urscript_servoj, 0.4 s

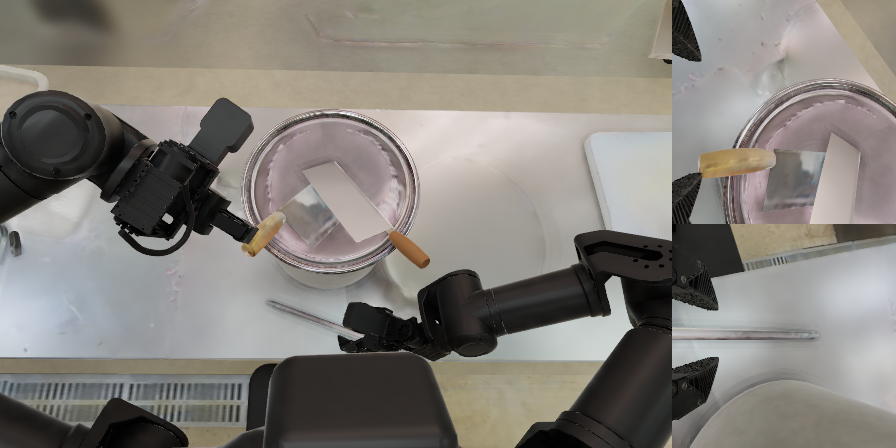R joints 92 -134 -48 -138 -77 24 -30, 222 -24 99, 17 52 -84, 95 -31 0, 46. L joints 44 124 67 -114 173 67 69, 375 193 419, 29 -2 -96, -54 -83 -15, 95. Camera 130 21 1055, 33 -2 -94, 1 -100 3
servoj([1.5990, -2.3306, -0.8412, -2.4006, -1.3457, 0.4118, -0.5240]) # right
rq_move(131) # right
servoj([0.7677, 2.1720, 1.1733, -1.9978, 3.0141, 1.1658, 1.2125]) # left
rq_move(0) # left

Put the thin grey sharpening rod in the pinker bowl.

servoj([1.6592, -2.3822, -0.8487, -2.3333, -1.3295, 0.3820, -0.5383]) # right
rq_move(129) # right
